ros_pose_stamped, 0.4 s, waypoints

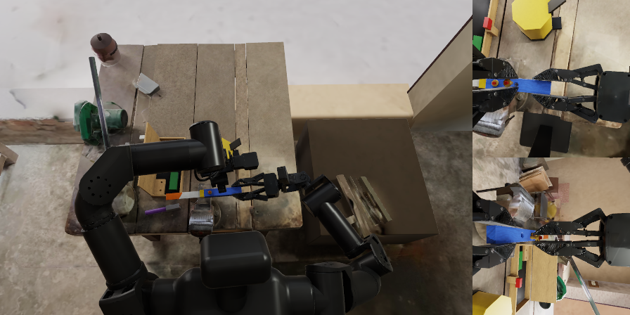R 359 -10 190, -7 98 -19, 100 7 0, 28. L 361 37 237, 1 -4 -100, -99 -16 0, 13. Camera 17 -13 1265, 41 0 -91, -1 -100 0
right_pose: {position: {x: 0.3590, y: -0.0101, z: 0.1900}, orientation: {x: -0.527, y: -0.565, z: -0.434, w: 0.463}}
right_gripper: {position: 0.0278}
left_pose: {position: {x: 0.3614, y: 0.0370, z: 0.2371}, orientation: {x: 0.761, y: -0.648, z: 0.017, w: 0.014}}
left_gripper: {position: 0.0132}

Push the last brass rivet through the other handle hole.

right_pose: {position: {x: 0.3589, y: -0.0106, z: 0.1904}, orientation: {x: -0.527, y: -0.564, z: -0.435, w: 0.463}}
right_gripper: {position: 0.0000}
left_pose: {position: {x: 0.3569, y: 0.0316, z: 0.2346}, orientation: {x: 0.762, y: -0.647, z: 0.017, w: 0.013}}
left_gripper: {position: 0.0059}
